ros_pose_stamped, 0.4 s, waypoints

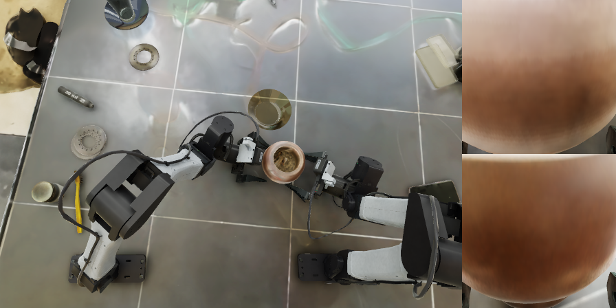R 268 -213 34, 42 86 -28, 90 -43 1, 98. L 289 -125 28, -21 -93 -29, -98 21 1, 98. Camera 146 -4 772, 22 -3 -97, 0 -100 3
right_pose: {position: {x: 0.2683, y: -0.2129, z: 0.0336}, orientation: {x: -0.677, y: -0.427, z: -0.510, w: 0.317}}
right_gripper: {position: 0.0980}
left_pose: {position: {x: 0.2893, y: -0.1250, z: 0.0276}, orientation: {x: 0.506, y: -0.623, z: 0.370, w: 0.468}}
left_gripper: {position: 0.0982}

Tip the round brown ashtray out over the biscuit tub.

right_pose: {position: {x: 0.2664, y: -0.2096, z: 0.0253}, orientation: {x: -0.686, y: -0.426, z: -0.496, w: 0.318}}
right_gripper: {position: 0.0982}
left_pose: {position: {x: 0.2927, y: -0.1253, z: 0.0249}, orientation: {x: 0.520, y: -0.618, z: 0.370, w: 0.460}}
